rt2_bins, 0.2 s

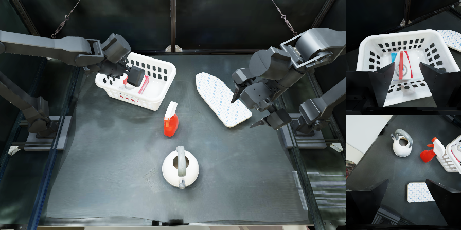R -55 -194 220, -8 41 -91, 85 50 15, 86. L 177 166 143, 54 -35 -77, -52 -86 3, 55. Camera -420 12 777, 54 0 -84, -1 -100 0

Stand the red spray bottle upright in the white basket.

0 128 128 128 128 128 128 1 119 110 136 128 138 130 92
